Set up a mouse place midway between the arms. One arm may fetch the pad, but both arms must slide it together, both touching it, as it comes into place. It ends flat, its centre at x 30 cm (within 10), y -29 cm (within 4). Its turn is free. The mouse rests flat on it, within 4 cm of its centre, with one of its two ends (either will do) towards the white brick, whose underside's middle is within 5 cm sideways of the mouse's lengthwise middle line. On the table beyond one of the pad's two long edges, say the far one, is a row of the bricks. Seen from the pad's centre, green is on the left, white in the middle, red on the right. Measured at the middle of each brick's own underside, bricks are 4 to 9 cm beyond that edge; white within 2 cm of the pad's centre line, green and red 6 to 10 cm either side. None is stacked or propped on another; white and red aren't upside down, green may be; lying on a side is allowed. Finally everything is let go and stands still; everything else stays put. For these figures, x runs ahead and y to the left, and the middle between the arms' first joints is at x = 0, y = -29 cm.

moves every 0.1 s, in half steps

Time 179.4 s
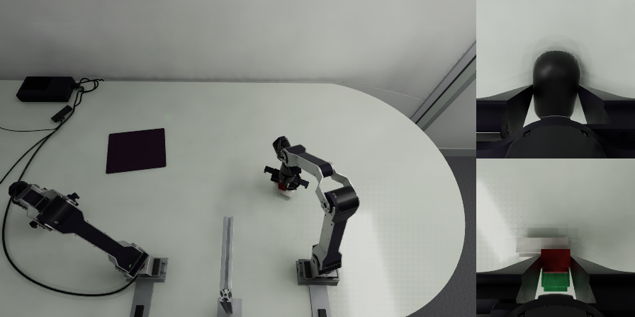C558 R548747372501600503409499542031 L341755347489599513427501432060

R500470500
R500456500 L501484502
R498448504 L500466500
R498454504 L500456500
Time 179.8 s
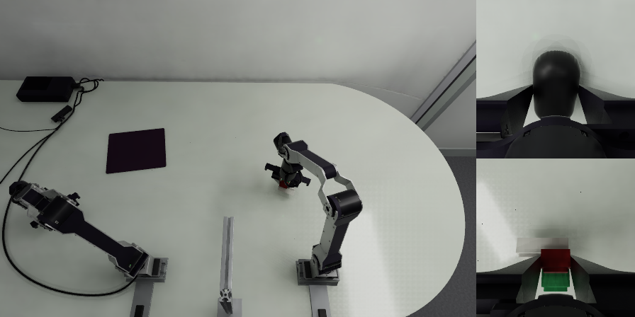C558 R548740372501600502409500542031 L342754347492599512426502432060

R498462504 L494448502
R500478503 L491462504502500506490
R500488503 L492476503
R500496500 L494488502
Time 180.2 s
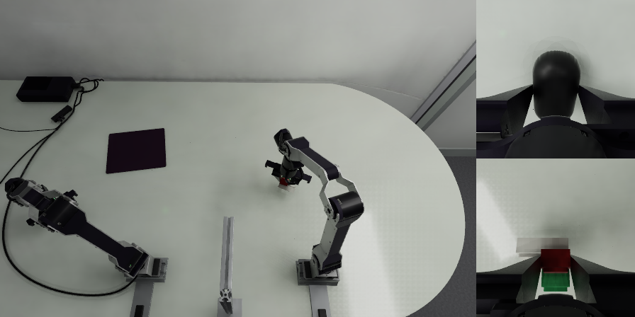C558 R548737372501600503409499542031 L342749347491599512426501433060

R502496499 L494488499
L494488499
L494490499
L494492499
L497494500
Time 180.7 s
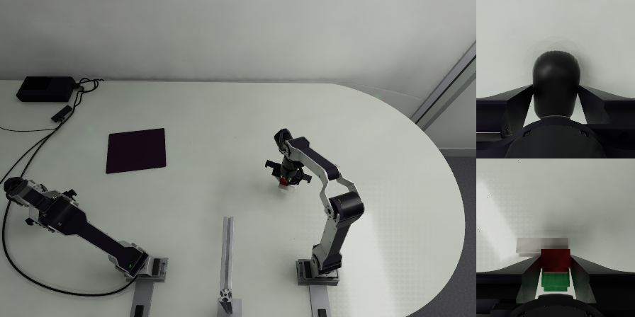C558 R548736372501600503409499542031 L342748348490599513426501433060

hold
hold
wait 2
R487498520499508508490 L513502518500504500490
R477498540498518517490 L527502535500508500490
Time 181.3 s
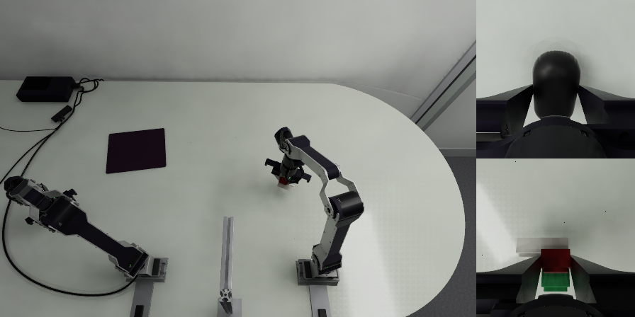C558 R547736374496600503411496545031 L342748349490599513425501434060

R473498561497526522490 L541502554502512499490
R470500566495528524490 L547502562500512500490
R468498570497530525490 L550504565500514500490
R466496571496530528490 L552504566500516500490
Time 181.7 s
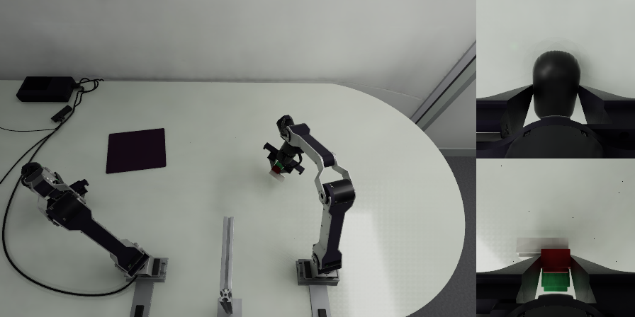C558 R540735386479598502423482562031 L350748360491599513420501440060

R468496570496530528490 L551504564500514500490
R469498571497528525490 L551506564500514500490
R468498570497528525490 L551506564500514500490
R466498571498530527490 L550506565500514500490
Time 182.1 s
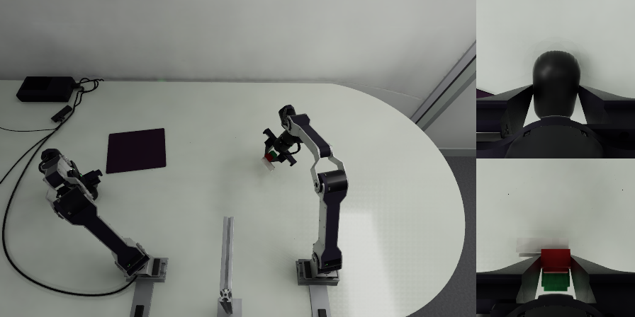C558 R533734399461592504442472577031 L359748371491599514416500446060

R467498573498530527490 L550508565499514498490
R467498573498528527490 L550508565499514498490
R467498573498528527490 L551508564499514498490
R468498574499528526490 L553508563499514498490
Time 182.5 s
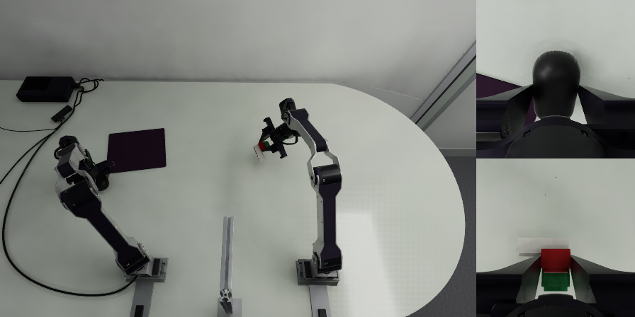C558 R527733412446583511466466588031 L368748383493599515411501454060

R473498563501522522490 L553508563500514500490
R477498553500518517490 L551508564500512500490
R487500530500510510490 L553508563499512498490
R494500512 L551508564499514498490
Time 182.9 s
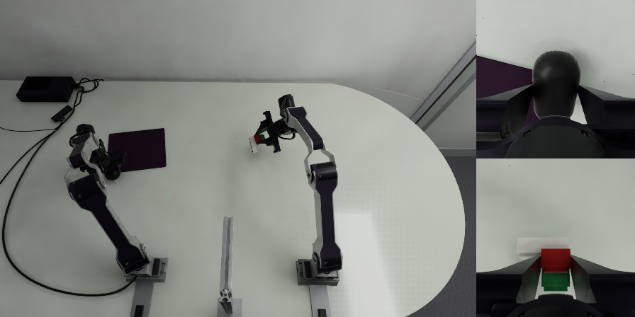C558 R523733420440578516477464590031 L377748395494598516408501461060

L550510563499514498490
L552510561499514498490
R498502504 L553510563497514500490
R498502504 L554510565500512500490
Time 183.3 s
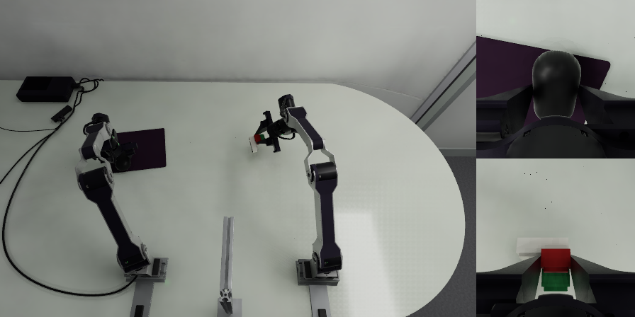C558 R523733420440578517478464590031 L385748407495599517405501469060

L551512564500512500490
L552512561497514500490
L552512561497512500490
L552514561500512500490
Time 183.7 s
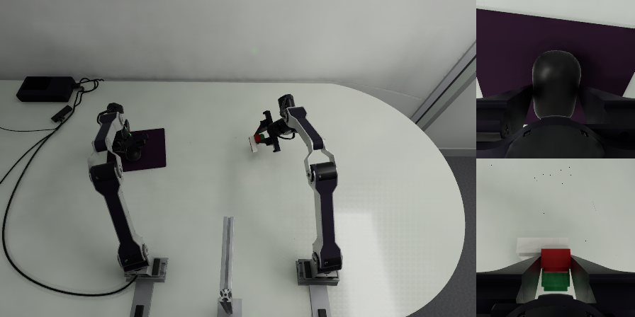C558 R523733421439578517478463590031 L394748419497599517403501477060

L537526542500508500490
L524538525499506498490
L510538507
L504530502
